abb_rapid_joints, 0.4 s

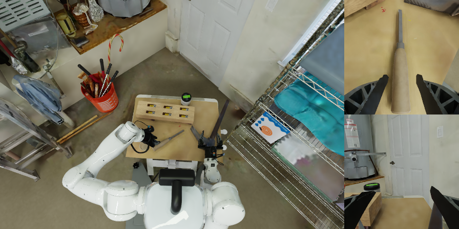R joints -127 -98 97 -119 0 -13 10, 403 -218 148, 100 -2 8, -1 -100 -5, 82. L joints 66 -30 -51 -114 -52 59 -27, 363 107 81, 13 -56 -82, -78 -57 26, 45. Camera -31 25 1220, 45 -1 -89, 3 -100 2
T_ROB_R: MoveAbsJ [-126.7,-98.0,97.5,-118.9,0.0,-12.9,10.3], vmax, fine, tool0;
T_ROB_R: g_MoveTo 82.2;
T_ROB_L: MoveAbsJ [66.4,-30.4,-50.6,-113.6,-52.0,59.3,-27.2], vmax, fine, tool0;
T_ROB_L: g_MoveTo 45.0;

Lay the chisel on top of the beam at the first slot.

T_ROB_L: MoveAbsJ [64.6,-35.4,-43.8,-109.6,-51.3,56.3,-22.6], vmax, fine, tool0;
T_ROB_L: g_MoveTo 44.4;
